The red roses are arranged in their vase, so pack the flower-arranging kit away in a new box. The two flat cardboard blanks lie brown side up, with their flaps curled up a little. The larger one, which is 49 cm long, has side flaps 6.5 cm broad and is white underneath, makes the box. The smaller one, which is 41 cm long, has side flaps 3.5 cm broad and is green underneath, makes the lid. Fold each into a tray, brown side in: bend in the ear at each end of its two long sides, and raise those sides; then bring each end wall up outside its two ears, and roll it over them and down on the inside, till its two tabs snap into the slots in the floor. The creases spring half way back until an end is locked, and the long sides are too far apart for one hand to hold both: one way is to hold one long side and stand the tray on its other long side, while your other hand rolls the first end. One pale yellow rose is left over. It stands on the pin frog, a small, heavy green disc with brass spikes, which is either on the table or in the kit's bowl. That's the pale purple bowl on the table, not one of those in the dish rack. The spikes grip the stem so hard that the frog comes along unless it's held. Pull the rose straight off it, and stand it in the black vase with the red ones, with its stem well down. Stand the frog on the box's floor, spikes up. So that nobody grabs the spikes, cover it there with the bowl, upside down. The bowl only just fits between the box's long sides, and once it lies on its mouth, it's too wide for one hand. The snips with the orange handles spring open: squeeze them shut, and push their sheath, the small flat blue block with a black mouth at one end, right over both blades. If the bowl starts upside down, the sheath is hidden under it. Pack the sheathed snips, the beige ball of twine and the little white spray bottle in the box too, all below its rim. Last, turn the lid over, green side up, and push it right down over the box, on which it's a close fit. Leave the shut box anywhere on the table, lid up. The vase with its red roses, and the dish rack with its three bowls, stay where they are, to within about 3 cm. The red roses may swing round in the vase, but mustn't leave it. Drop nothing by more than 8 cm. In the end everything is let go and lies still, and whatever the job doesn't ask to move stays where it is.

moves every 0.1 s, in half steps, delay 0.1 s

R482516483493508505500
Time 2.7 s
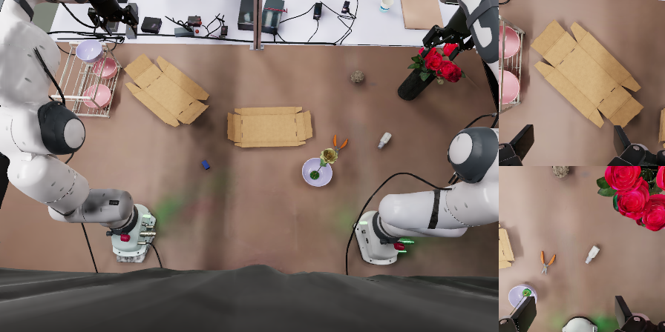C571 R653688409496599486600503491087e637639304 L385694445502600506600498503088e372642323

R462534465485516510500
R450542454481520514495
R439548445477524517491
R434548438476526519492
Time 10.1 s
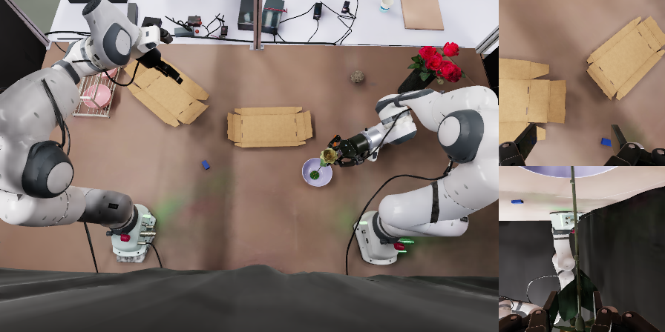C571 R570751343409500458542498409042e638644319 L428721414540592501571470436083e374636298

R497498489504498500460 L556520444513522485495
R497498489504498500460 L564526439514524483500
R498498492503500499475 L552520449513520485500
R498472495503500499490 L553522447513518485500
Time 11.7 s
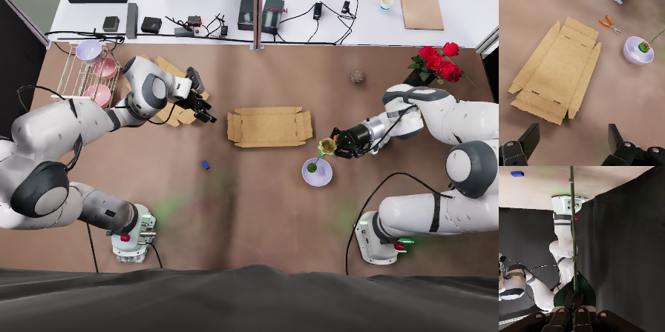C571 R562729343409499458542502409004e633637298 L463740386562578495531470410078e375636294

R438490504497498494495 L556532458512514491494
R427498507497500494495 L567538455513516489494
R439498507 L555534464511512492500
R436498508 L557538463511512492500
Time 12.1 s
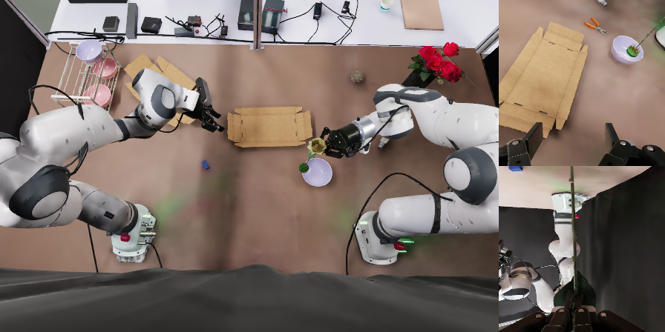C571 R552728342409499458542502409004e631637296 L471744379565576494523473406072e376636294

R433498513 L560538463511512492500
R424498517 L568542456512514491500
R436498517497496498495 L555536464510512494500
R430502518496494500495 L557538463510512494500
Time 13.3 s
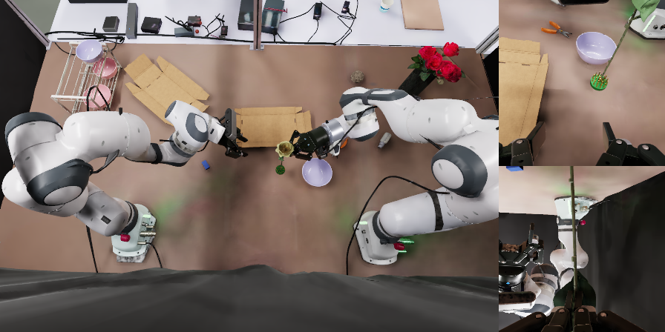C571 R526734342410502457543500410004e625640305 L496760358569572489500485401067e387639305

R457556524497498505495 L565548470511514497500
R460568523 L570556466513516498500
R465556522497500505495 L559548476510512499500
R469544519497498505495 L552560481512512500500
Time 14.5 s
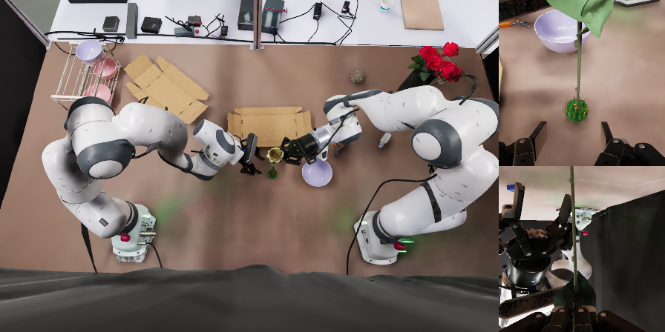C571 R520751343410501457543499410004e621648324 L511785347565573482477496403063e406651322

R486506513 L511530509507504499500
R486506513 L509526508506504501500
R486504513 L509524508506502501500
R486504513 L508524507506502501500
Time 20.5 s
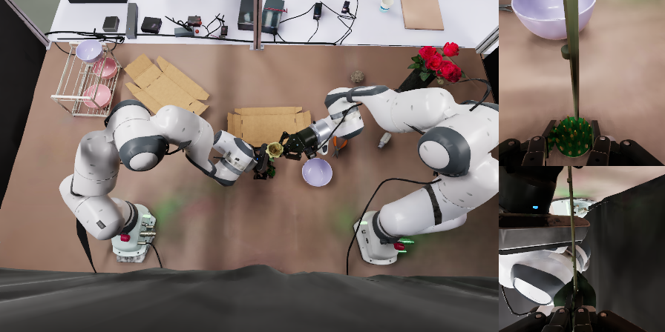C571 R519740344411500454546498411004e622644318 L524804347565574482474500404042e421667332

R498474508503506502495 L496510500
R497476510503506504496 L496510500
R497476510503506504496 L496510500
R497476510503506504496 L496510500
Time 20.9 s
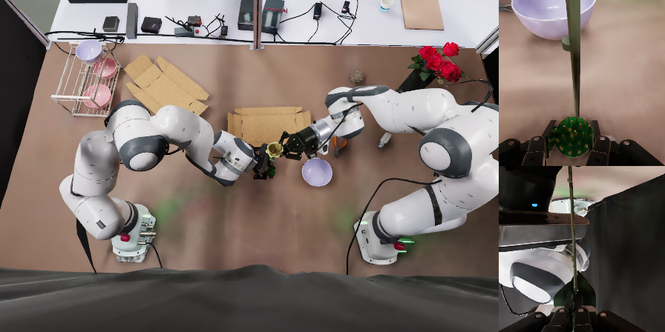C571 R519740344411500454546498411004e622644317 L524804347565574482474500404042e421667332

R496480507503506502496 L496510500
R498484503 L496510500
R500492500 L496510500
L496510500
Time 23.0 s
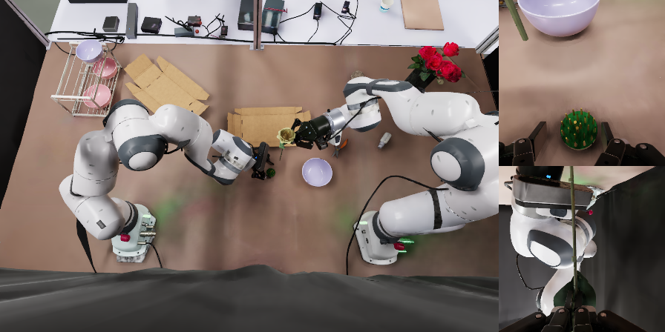C571 R530726353409498459541499409004e626640307 L522803349565574484475501403064e419666332

R612448505502504501495 L480408498498510487500
R582466493 L486432488496510491500
R579470494500502500495 L490448485501518494500
R583472496500502500495 L493458484505526496500
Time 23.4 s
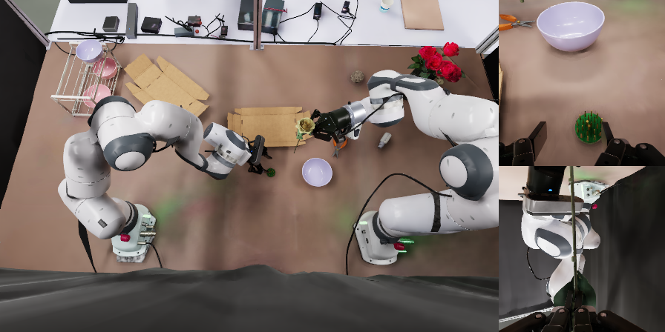C571 R544718357407496464536500407004e630638300 L519794352568571484474503403064e414660330

R594468500499504502495 L497458485509532496500
R582472498 L496460486506526497500
R585470500501502503495 L497460489507526499500
R586470498501502503495 L497460489507528499500
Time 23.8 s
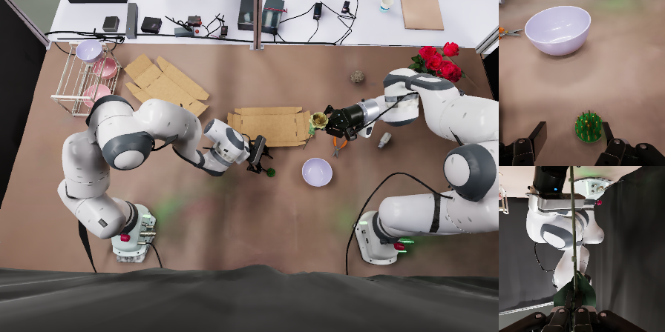C571 R554715361405494469532499405004e632637297 L520793352567571479462508408064e413659330

R593466502501504503495 L498460492509532500500
R579472498 L498460492507526499500
R581470499500504500495 L499460493507526499500
R583468499500504500495 L502460492509528500500
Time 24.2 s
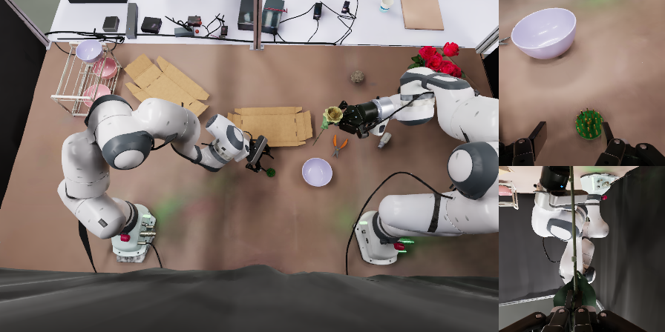C571 R566712364404491473527500404004e634637296 L519792352564573474450513414064e413659330

R592466503500504500495 L502460492511530501500
R579470498 L502462492508524502500
R581468502500502500495 L504464493508524502500
R582468505501502503495 L505464491510526503500
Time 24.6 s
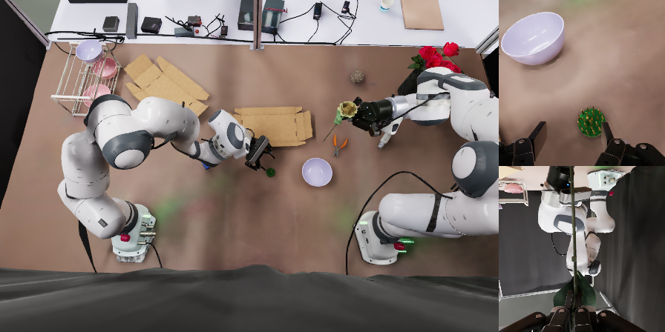C571 R577708367403489479521499402004e636637295 L520791353560574471439519423064e413659330

R592466508501502503495 L507464492511530504500
R578472505 L505464491509524505500
R581472507500500500495 L507466492509524505495
R584474510499502502495 L506466494510526506495
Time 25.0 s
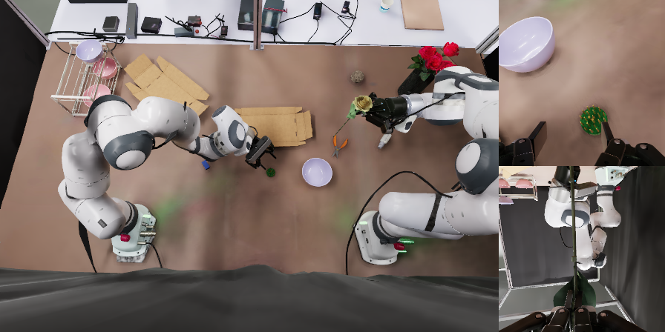C571 R587704370402487484516500401004e638637294 L520790354556576468430523433064e413659330

R593472513499502502495 L506466494512530507495
R578478507 L506468494509524508500
R582480509497500501495 L505470496509524508500
R584480513496500503495 L506472497512524507500
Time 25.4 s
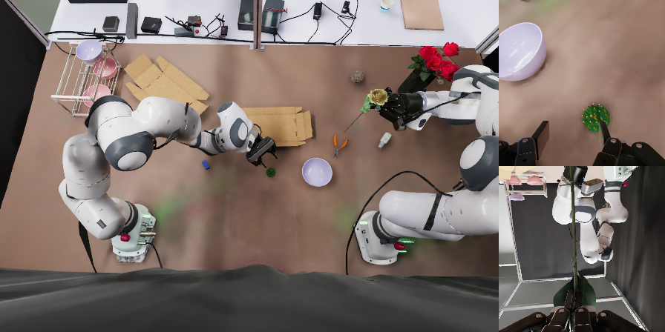C571 R598700374402486490510500401004e639637294 L521789354551579466421526444059e414659329

R594480516495500504495 L508472498514528508500
R581486511 L506474497511522509500
R584486513498500503495 L508474498511522509500
R588486515498500503495 L509476500513524510500
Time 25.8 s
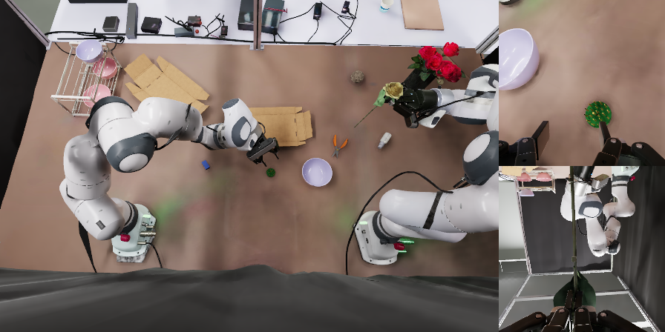C571 R609696377402483495505499400004e642637295 L522787355545582466415529456059e415660328

R596482517496500503495 L510478503515528511500
R581484511 L510480503510522510500
R583484512497500501495 L511482504510522510495
R584484513496500503495 L513484505512524511495
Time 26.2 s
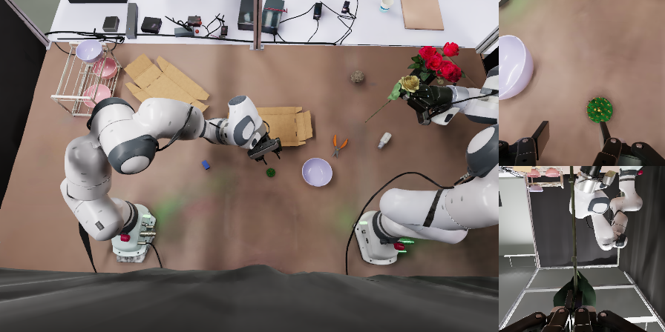C571 R620693381402481500501499400004e645638298 L523786355539586466409529470059e416660328

R594480516498502503495 L514486508515526513500
R580484513 L515486506512520511500
R583482516498502503495 L515486506514520512500
R585480520497502505495 L514486508514522512500
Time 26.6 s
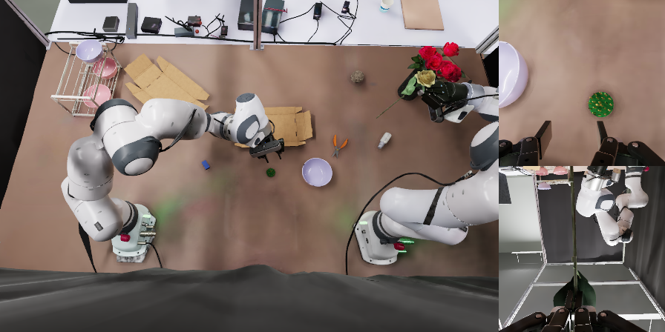C571 R631690384402480504497499400004e648639301 L525785356532589467406528483054e417661327

R594476525496504507495 L515486511517524514500
R580480522497504505495 L514486512514518512500
R584480522497504505495 L514484512515518513500
R586478523497504505495 L513484514517520514500
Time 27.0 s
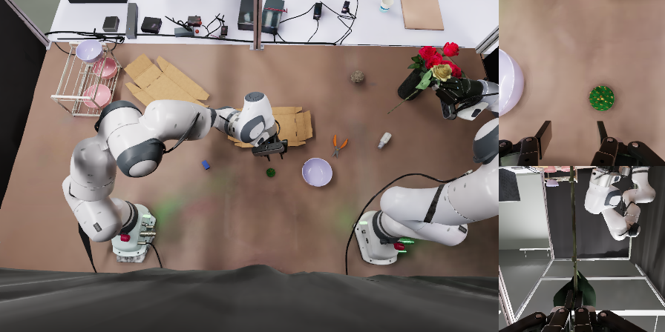C571 R642687387403478508492498400004e652641304 L527784357526592470403526497054e420663327

R595472526496504507495 L515484515519524515500
R580478522497502505495 L514484512515518513500
R582480521497504505495 L515484515517518514495
R586480523499504506495 L514484517518518517495
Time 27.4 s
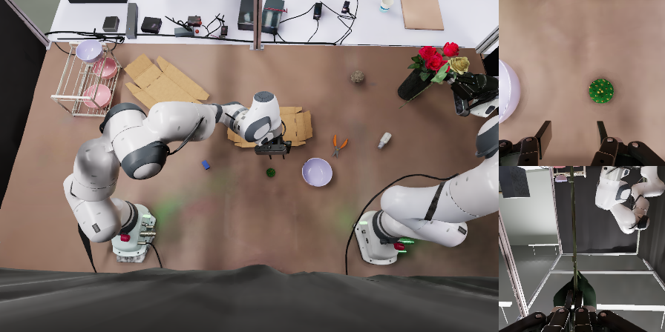C571 R653683391404476513487496401004e656642306 L529783358519595474403522510054e422665326

R594476525499506506495 L514482519520522518495
R579482519 L514482519517516514500
R581484520497502505495 L516482520519516515500
R584482522497502505495 L513484521521518516500
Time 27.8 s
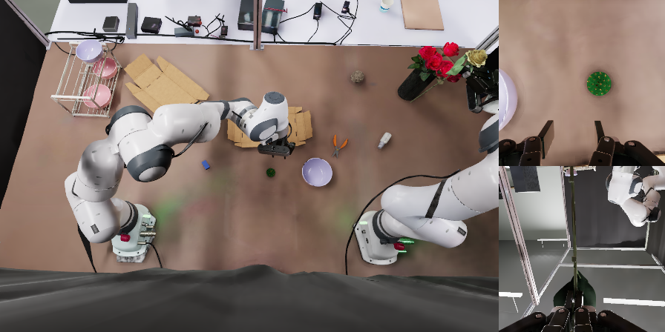C571 R664679394405474519482496402004e660645309 L531783359511597479404516523049e425667325

R593478527497504505495 L514484524522520517500
R577486518 L513482521520516513500
R580486517496502503495 L513482521520516513500
R582484521496502503495 L511482525522518514500
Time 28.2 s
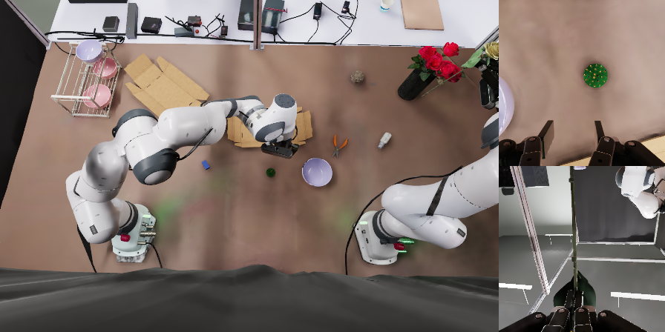C571 R675676398407471524477494403004e664648312 L532782360504599485406509534049e428670324

R592480524498504503495 L512480527524522518500
R575486517 L511480525522518514500
R577488518496500503495 L513480526522520514495
R581488520496502503495 L512482527522522514495
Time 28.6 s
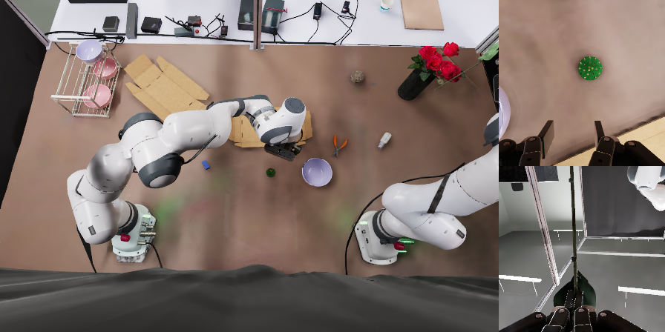C571 R687672402410469529472493404004e669651314 L534782361497600493410501544049e431673322

R588484524496504503495 L511482529525524516495
R571490517 L510482526522518514500
R572490522497500501495 L512482527523518513500
R576490529497502501495 L511480529524520514500
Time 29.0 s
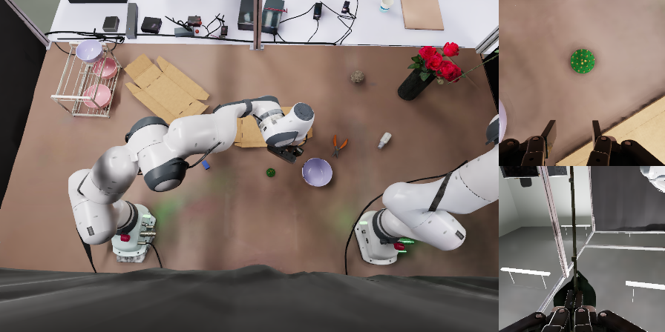C571 R698668405412467534467491406004e673655316 L535782362491600500416493553044e434676321

R582488537496504503495 L510478531526524515500
R566496530 L509478528523518513500
R566498542496502500495 L510478526524518514500
R566498553496504500495 L509480528526520515500
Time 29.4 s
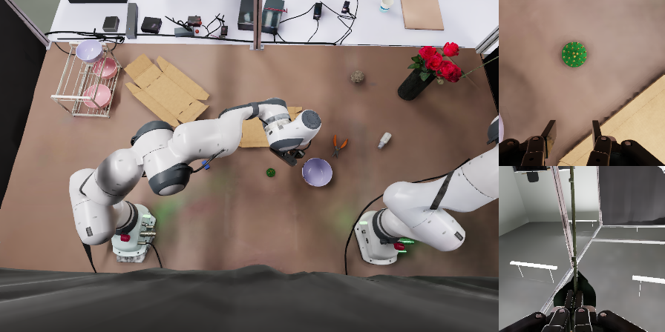C571 R709665408415464538463490408004e678659318 L537782363487599509423484561044e437679319

R572494563497506501495 L510480531528522516500
R556500552 L508480527523516513500
R551506561497502498495 L508480527524516511494
R549508571496504500495 L507480529525520512494
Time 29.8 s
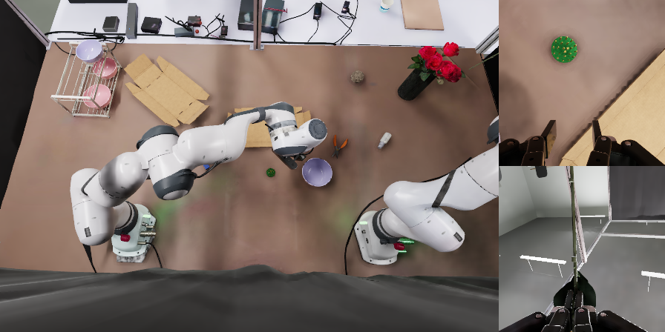C571 R718662416418462543459488410004e683665321 L538783364483597519431475568044e439682316

R552506584496506500495 L506480531529522514494
R538508567 L506478526525516512500
R533518571497502498495 L507478525525518512500
R531524579496504500495 L506478526527520513500
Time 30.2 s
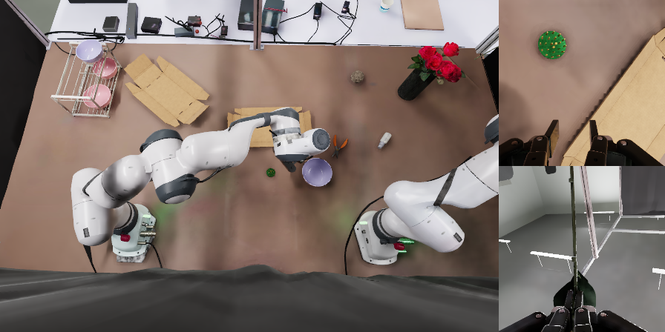C571 R726662425421461547454486412004e687672324 L539784365481594528440466572038e441684314

R532528591496506500495 L505480528530522512500
R521526574 L504478525526516510500
R512544569498500499495 L503482523528518511500
R508560568498500499495 L502484524530524512500e501498489
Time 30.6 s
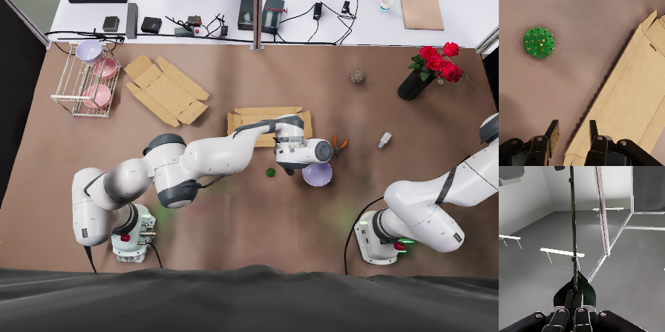C571 R731664436425460552450484415004e691680327 L539785366479590539450456575038e442686311

R504564566 L502486524531524510500e500496491
R494578561 L501492519531526510494
R483590555 L500496516533530511494
R480578544498496495495 L502492513528526507495
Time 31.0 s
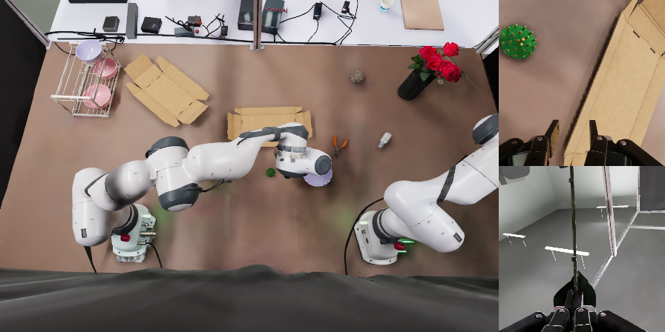C571 R733672443426458553449483416004e693689331 L539787368478583552464444575035e443687309

R473586540498498495495e501550523 L501494510531528506500
R468586537499498493495 L499494513533528507500
R465580533499498493495 L499490513530526503500
R465578531498498492495 L500488512529522502500
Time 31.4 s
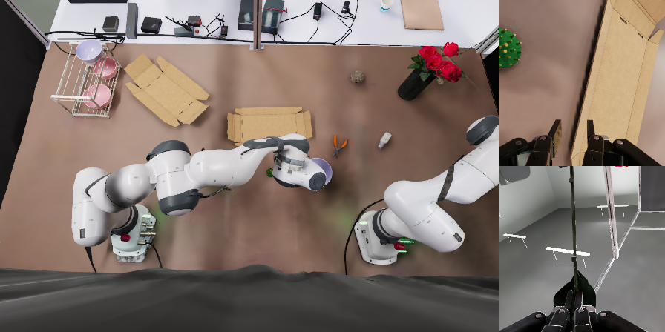C571 R733682447427458553449482416004e695695333 L538791368482575563479434572032e444687306

R464574528499498490495 L500484512526520499500
R466568524499496490495 L500480512524518498500
R467564523499496490495 L501478510523514497500
R468558521497496489495 L501476510519512495500e491478495
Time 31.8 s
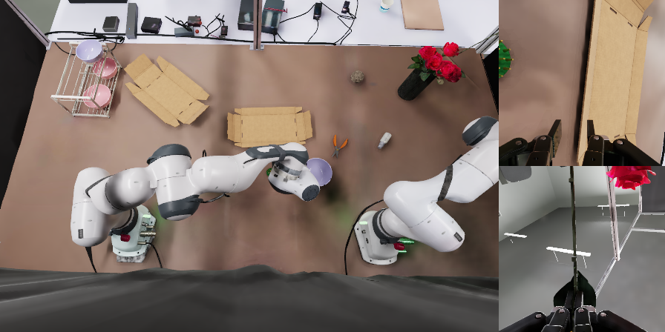C571 R732689449427457554449482416004e694698334 L538794368486569571490427568032e444687304

R467552518497496489495 L504472509517510494500e491478500
R468542516497496489495 L504472509514508492500
R469534515497496489495 L504476505516510493494
R469530515497496489495 L504480505519516495494
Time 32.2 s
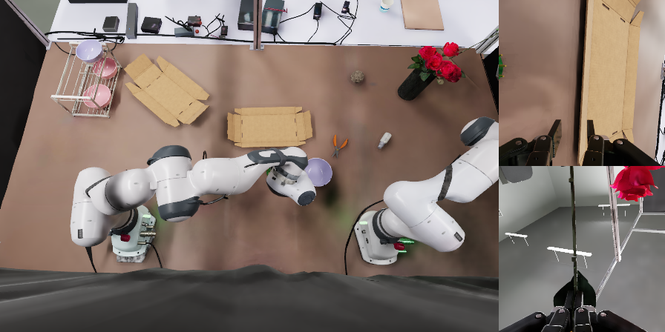C571 R731693450428456554448482416004e695700335 L537795369489564576494423564032e444687303

R469530515497494489495 L503484502524520495494
R470530513497494489495 L503486499524520495500
R470530513497494489495 L503480499517514494500
R473528512497496489495 L506474501514508492500
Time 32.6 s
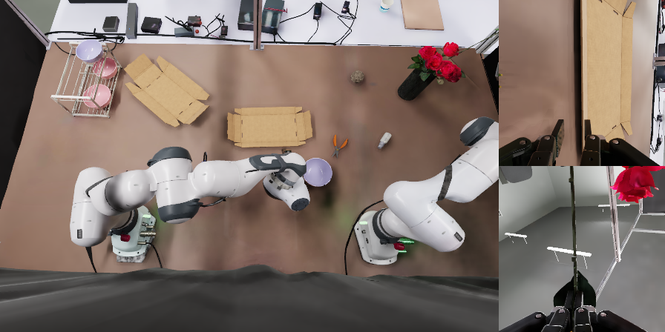C571 R730694450427457554448483416004e694700335 L537797368494558581501419559026e445687301

R480520507498496492495 L510468506510506490500
R490512501498498495495 L511466509509504489500
R497504496 L511468509509504489500
R503500495 L510468506506504490500
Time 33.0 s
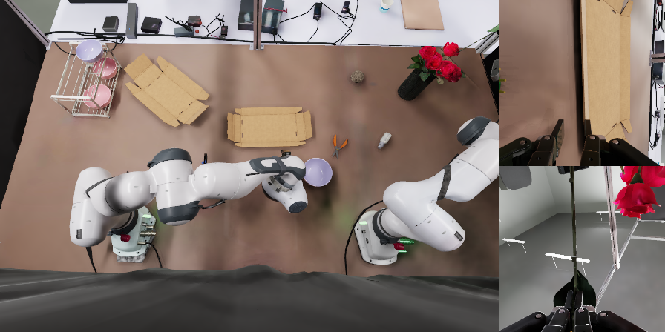C571 R727697452425460553449484415004e694701336 L537797368495557582503418557026e445686300

R503498495 L506472501505502491500
R502498497 L501476498503500495500
R500498496 L498482499
R500498496 L497490498
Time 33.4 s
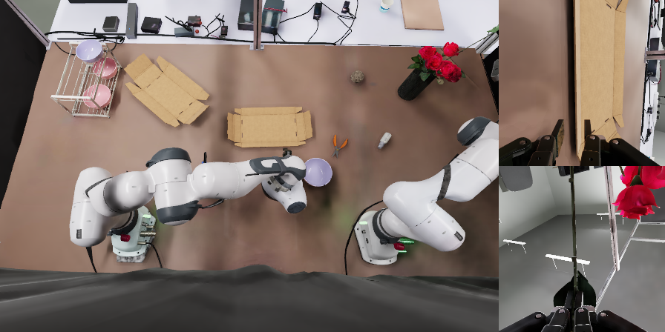C571 R727697452425461553449484416004e694701336 L538794369498555584500416555026e444685300

R502498497
L497504501
L499504502
L502504501
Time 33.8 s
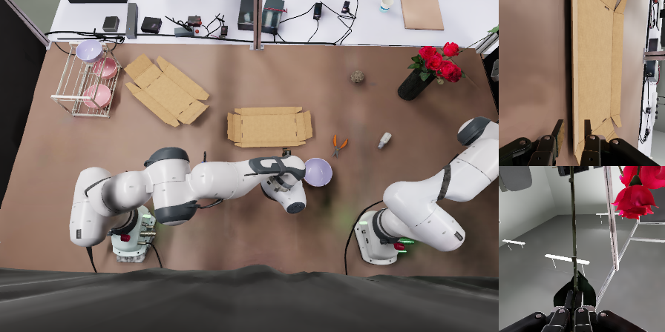C571 R727697452425461553449484415004e694701336 L537793369498555584500416555026e443684300

L503502502
L503502502
L503502502
L503502502
L503502502
L503502502
R492514502 L503502502
R485532503 L503502502
R479546504 L503502502
R474554506 L503502502
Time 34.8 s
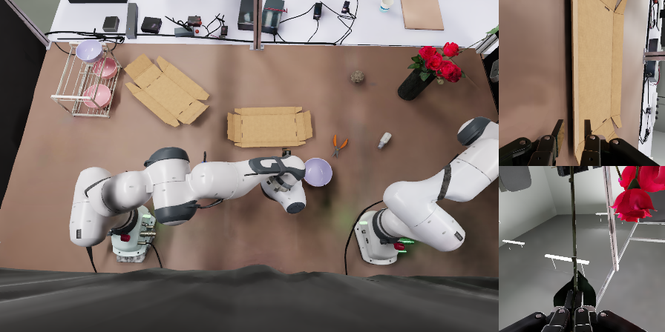C571 R727699451425461553450484415004e694702336 L537793369498555584500416555026e444684300

R470556508 L506526515
R469554510 L507548529
R464558512498500495495 L506552538
R459564512498502492495 L509550542
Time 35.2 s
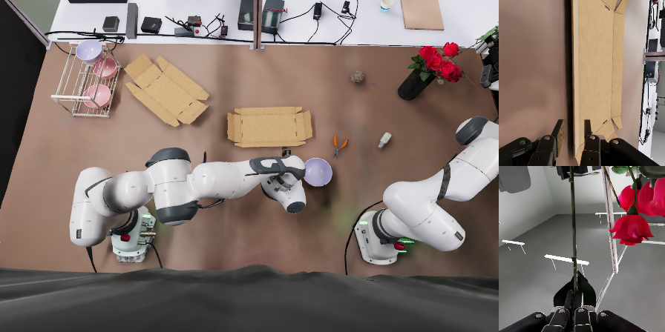C571 R723707452425460552450484415004e693702337 L537795370498554584500416554026e444686300

R452574512498502487495 L511536538
R448580512497502485495 L511524534
R457564511496502486495 L511512522
R457566511494502485496 L509510517
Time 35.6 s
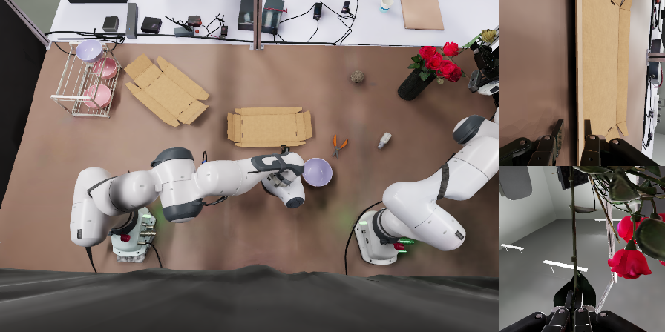C571 R717718453423464552449486415004e691703339 L537800376497554584500416554026e446690303

R459570512495502484496 L508510514
R465562510495502484496 L508510511
R465570513495504484496 L507510516
R468574512494504483496 L505510519
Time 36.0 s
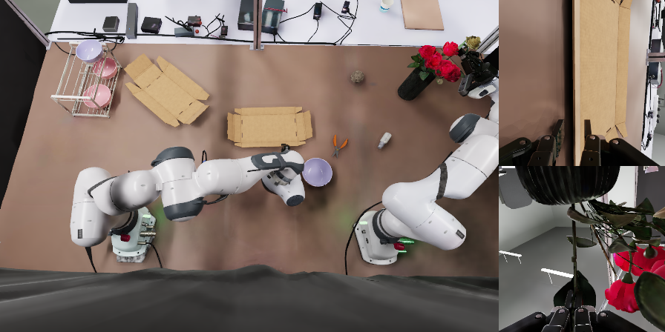C571 R711727454420468552449488415004e689703341 L537801378497554584500416554026e446691304

R474566513495504484496 L506510517
R480562512494504485496 L505510519
R486556513495504488496 L506510517
R489552512495504488496 L506510517
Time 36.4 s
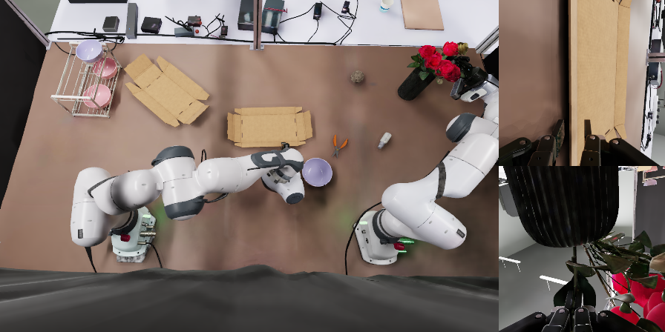C571 R707736454419473552449489415004e688704342 L537801380497553584499415553026e446692304

R494540510496504491496 L507508513
R494536510496504491496 L508508511
R494532510496504491496 L508508511
R494532510497504489496e497496501 L506508510
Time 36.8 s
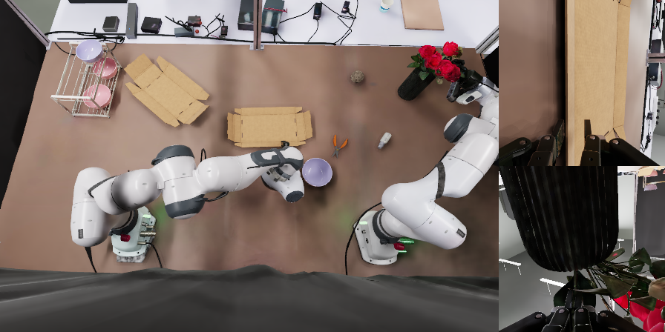C571 R705741454419474552449490415004e688705343 L537801382497553584499415553026e446692305

R494530510497504489496e497498501 L506508510
R496526511498504492496 L506508510
R500522509498504495496 L506508510
R501522507498504495496 L506508510
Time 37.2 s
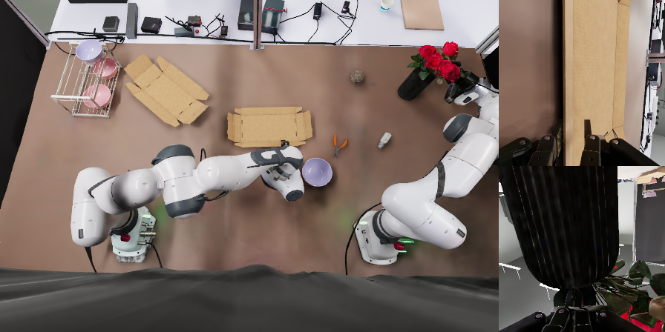C571 R704745455418477552449490415004e688706343 L537801383497553585498415553026e446692306

R502518508498504495496 L507508508
R504512509500504496496 L508508507
R504508509500504496496 L507508504
R504506509 L507508504
